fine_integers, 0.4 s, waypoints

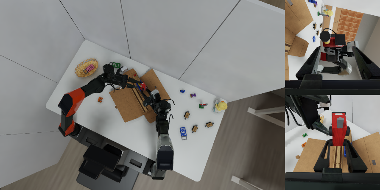R 426 -49 188, 47 86 -21, 82 -51 -25, 30. L 436 1 218, 22 -96 -16, 19 -12 97, 67. Camera 224 -130 1103, 19 8 -98, 41 -91 0
42645,-4905,18777,-18157,-7825,-12616,2954,43581,81,21840,17053,3281,509,6655

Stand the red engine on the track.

42645,-4905,18777,-18157,-7825,-12616,1828,43892,-3048,20688,17052,3272,509,6740
